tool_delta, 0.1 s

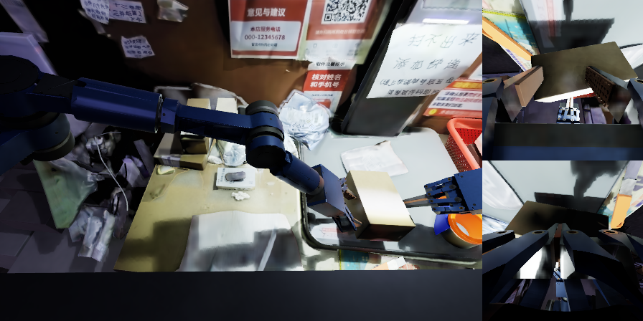R 404 501 251, -67 72 14, -6 14 -99, 0. L 272 511 237, 71 70 3, 5 -9 99, 60. Base. Head 0 53. Camera 648, 0 80 60, 100 0 0

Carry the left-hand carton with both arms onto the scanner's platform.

R509502494 L494498509500500500499 B500500500 E500500
